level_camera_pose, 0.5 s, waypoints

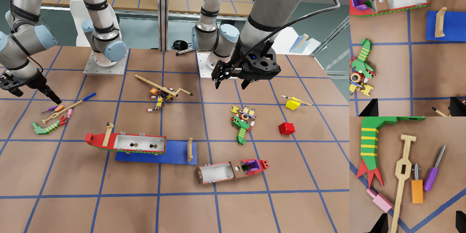R -568 636 447, 1 100 -2, -80 2 60, 85. L 215 381 343, 2 100 0, -100 2 -2, 88. Camera 706, 6 86 50, 100 -6 0
R358659362501600498420502560085 L554595336502600500400502498088

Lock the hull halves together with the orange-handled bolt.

R358661362501600499420501559045
